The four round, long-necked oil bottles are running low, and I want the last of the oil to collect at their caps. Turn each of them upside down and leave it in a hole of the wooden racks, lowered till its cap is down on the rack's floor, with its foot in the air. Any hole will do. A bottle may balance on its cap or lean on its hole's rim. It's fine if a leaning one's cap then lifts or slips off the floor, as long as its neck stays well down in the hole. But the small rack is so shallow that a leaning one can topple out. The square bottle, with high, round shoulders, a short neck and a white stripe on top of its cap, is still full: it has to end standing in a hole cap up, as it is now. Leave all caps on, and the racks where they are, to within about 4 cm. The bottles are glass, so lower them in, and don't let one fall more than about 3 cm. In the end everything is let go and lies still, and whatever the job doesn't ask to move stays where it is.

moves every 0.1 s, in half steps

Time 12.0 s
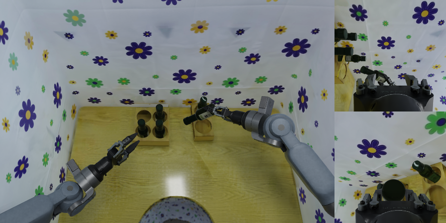C560 R536733384434553554566574508046e632709268 L471723351572499569499400500065e362676244

R531518528504496462490e500468542
R529522529504496462490e500462542
R531524528504498462490
R525528525504498462490
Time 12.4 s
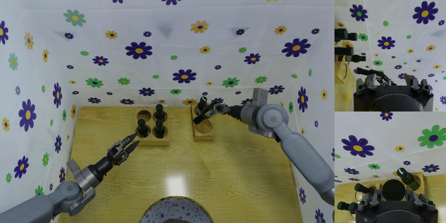C560 R542739390453570554586549512046e630704278 L471723351572499569499400500065e362676244

R519532523504496462490
R507540518504496462490e490464547
R497548512504498462490
R478554503504496464490
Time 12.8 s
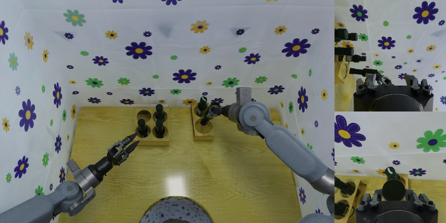C560 R543748394473579555596523515046e626701287 L471723351572500569499400500065e362676244

R470550497503496472490
R474542495501498478490e480480541
R490522498501500486490e495462526
R498516500502500490490
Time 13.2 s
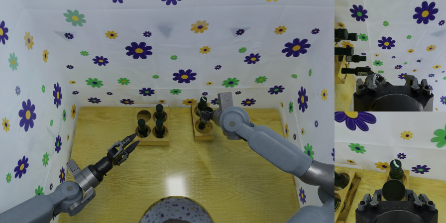C560 R538755393483581556598509517046e622699295 L471723351572500569499400500065e362676244

R500522500502500492490
R496528498500500492490e497478514
R502524500500500494490e499468514
R504514502502500494490
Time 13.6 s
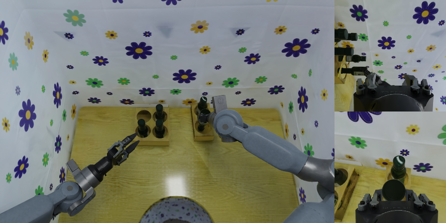C560 R536760393486582556598504518046e620696298 L471723351572500569499400500065e362676244

R506514502502502494490
R502516500
R502516500500500496490e497474512
R506516502e499464514
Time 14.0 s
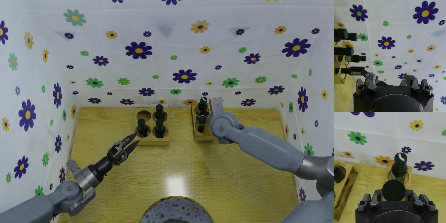C560 R535763392488582556598501519046e619695300 L471723351572500569499400500065e362676244

R508504504
R510500504
R510502502
R510502502
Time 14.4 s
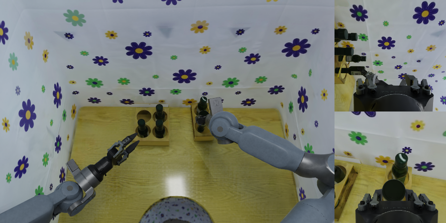C560 R535763392489582556598501519046e619693301 L471723351572500569499400500065e362676244

R510502502
R508500502
R504500502
hold
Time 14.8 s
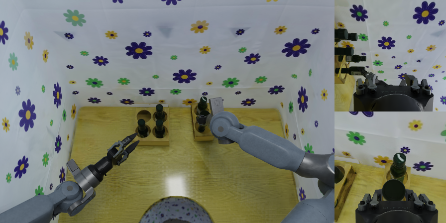C560 R536763393489582556598501518046e619692301 L471723351572500569499400500065e362676244

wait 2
R500504500
R500508500
R500512500
R500514498e498482508
R500512498e496478510
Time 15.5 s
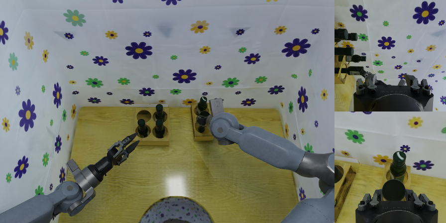C560 R536764393489582556598501518046e619691301 L471723351572500569499400500065e362676244

R500500500
hold
hold
hold
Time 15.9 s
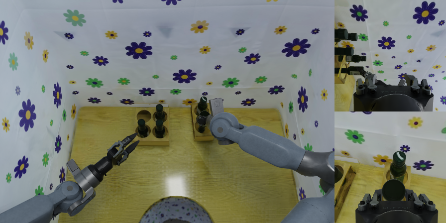C560 R536764393489582556598501518046e619689302 L471723351572500569499400500065e362676244

R500500500500500500520
R498500500500500500520
R498500500500500500518
R498500498500500500506
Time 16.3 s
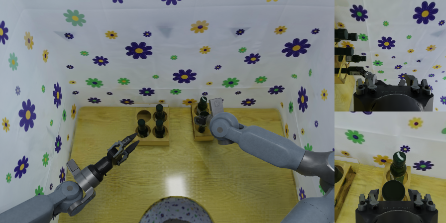C560 R536764393489582556598501518064e620689302 L471723351572500569499400500065e362676244

R502492494e504474500
R501482488e508466498
R505456476
R504442464
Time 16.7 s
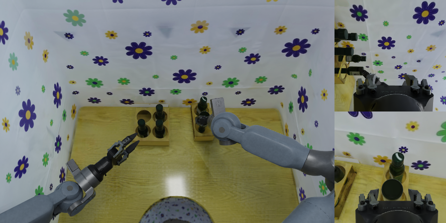C560 R537759390490582556599501517065e620684302 L471723351572500569499400500065e362676244

R479432473502498500487
R453434484502498498487
R434450497502498500490
R428464508
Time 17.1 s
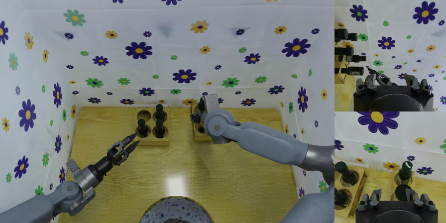C560 R528747387490582557598500518052e617680305 L471723351572500569499400500065e362676244

R432476511e450476550
R460484510e468474532
R463492512
R445500513
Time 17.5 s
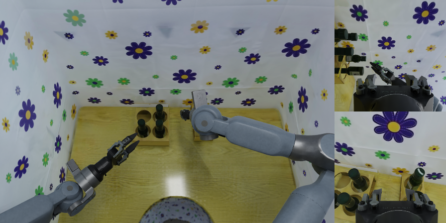C560 R518744389490582557598500518052e610677313 L471723351572500569499400500065e362676244

R425498514
R456498510
R459502512
R445510515e446488533
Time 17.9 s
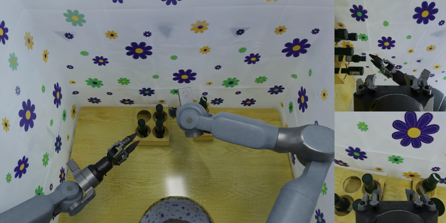C560 R506744392489581557598501518052e600677320 L471723351572500569499400500065e362676244

R430514511e436488537
R460510510
R470512509
R470516507
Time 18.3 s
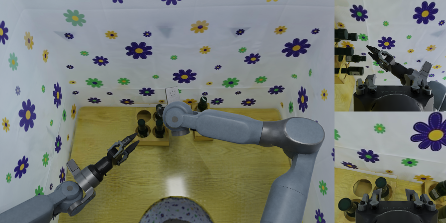C560 R497746394489581557598501518052e592676325 L471723351572500569499400500065e362676244

R468518506
R478516505
R484512505e478490509
R486512503e480486507
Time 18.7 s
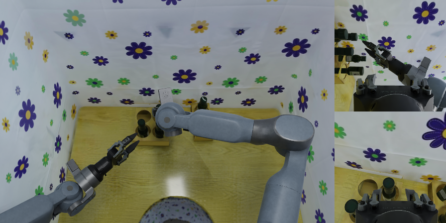C560 R491749394489582557598501518052e586676327 L471723351572500569499400500065e362676244

R488506505
R488508503
R488508503
R486510503
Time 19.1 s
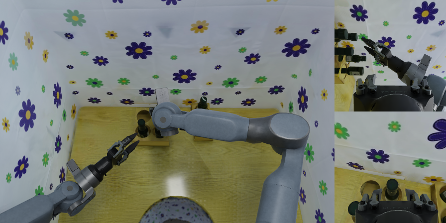C560 R489749395489581557598500518052e583675328 L471723351572500569499400500065e362676244

R492508500
R498506500
R502504500e498490500
R502504500e498490500
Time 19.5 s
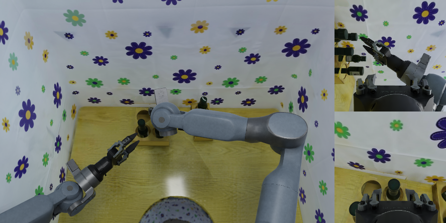C560 R488750395489582557598501518052e582675328 L471723351572500569499400500065e362676244

hold
hold
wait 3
R498512508
R499524514
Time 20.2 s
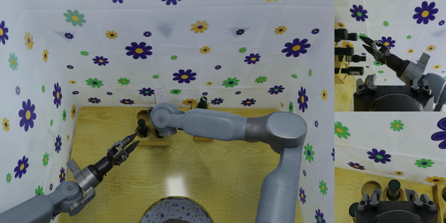C560 R488751396489581557598501518052e581675329 L471723351572500569499400500065e362676244

R499544526
R498556534
R500554532
R501544526
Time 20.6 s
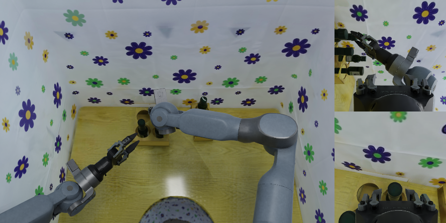C560 R487761402489581557598501518052e578680330 L471723351572500569499400500065e362676244

R503524516498500498460
R502510504498500498460e498518500
R500500500500500500460e502516498
R498500500500500500468
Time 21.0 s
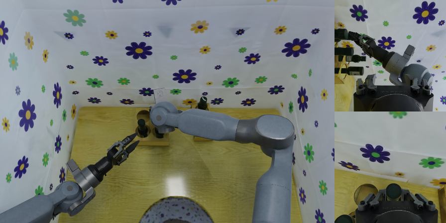C560 R487763404490582557598500518032e577682330 L471723351572500569499400500065e362676244

R500482500500500500468
R500464500500500500468
R498436502
R498422504
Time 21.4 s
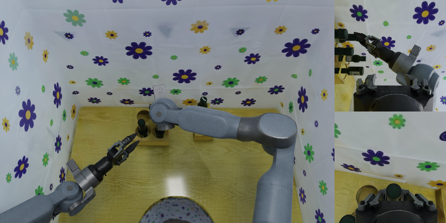C560 R487756403490582556598500518032e578679330 L471723351572500569499400500065e362676244

R498422504e510478498
R498424502e512478497
R498424500500500504490
R498420502
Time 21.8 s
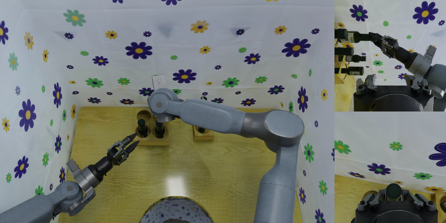C560 R487741403489582556598501518032e579674329 L471723351572500569499400500065e362676244

R502420504501500512490
R498420502501500518490
R502424504501502520490e535472486
R509436486499502528490e561490475
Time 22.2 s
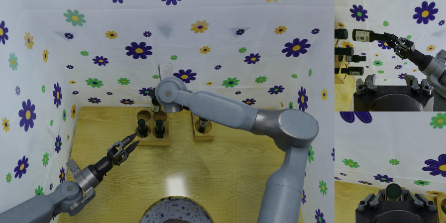C560 R487727403479581555598514517032e587670326 L471723351572500569499400500065e362676244

R525444473498504536490
R542472458498504538490
R541494446498502536490
R530506454497500522490
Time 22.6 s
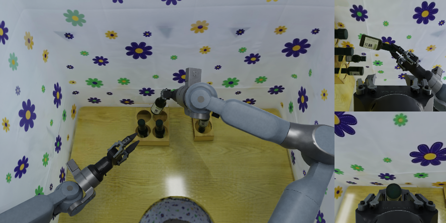C560 R494723396463575555592536513032e604674317 L471723351572500569499400500065e362676244

R528502457499500526490e567550445
R534496450500502536490e582560422
R549508448496504538490 L504500504
R539502446496502540490 L510500509500504500500
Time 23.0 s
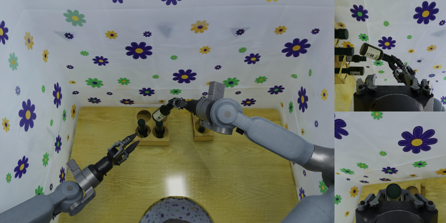C560 R502724386445564554579560511032e621684300 L471724351572500569499400500065e362677244

R536500452496502540490 L521498519500510500500
R536502458498504538490 L525498527500514500500
R532502460498504538490 L523496529502514500500
R528504465496502536490 L519498527502512500500
